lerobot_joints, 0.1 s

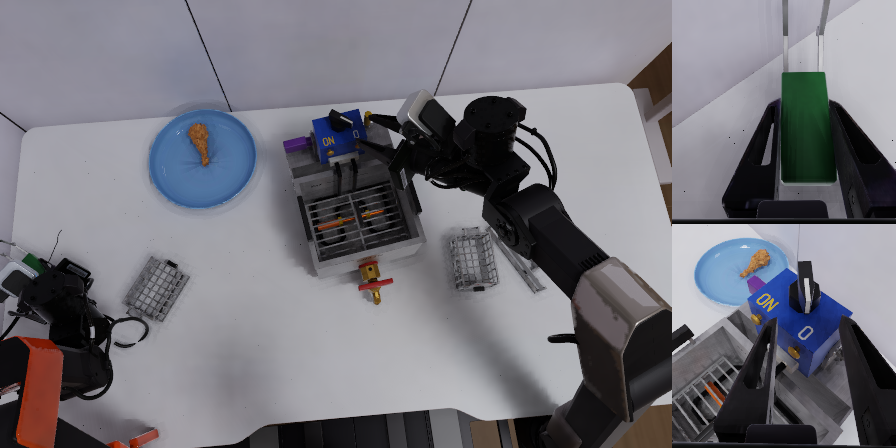R joints 22 113 -92 -3 29 -11, 465 -55 233, 57 75 -33, 80 -60 -1, 37. L joints 13 111 -20 -67 30 -16, 358 508 47, 61 68 -41, 74 -67 0, 28. Camera 168 20 837, 27 -3 -96, -10 -100 0
{"right_j1.pos": 21.5, "right_j2.pos": 113.3, "right_j3.pos": -91.5, "right_j4.pos": -2.5, "right_j5.pos": 28.9, "right_j6.pos": -11.0, "right_grip.pos": 39, "left_j1.pos": 12.5, "left_j2.pos": 111.4, "left_j3.pos": -19.9, "left_j4.pos": -66.7, "left_j5.pos": 30.0, "left_j6.pos": -16.1, "left_grip.pos": 30}

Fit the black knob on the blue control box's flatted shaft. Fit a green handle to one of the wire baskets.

{"right_j1.pos": 21.3, "right_j2.pos": 105.4, "right_j3.pos": -93.9, "right_j4.pos": 20.9, "right_j5.pos": 21.6, "right_j6.pos": -7.9, "right_grip.pos": 85, "left_j1.pos": 12.5, "left_j2.pos": 111.4, "left_j3.pos": -19.9, "left_j4.pos": -66.7, "left_j5.pos": 30.0, "left_j6.pos": -16.1, "left_grip.pos": 0}
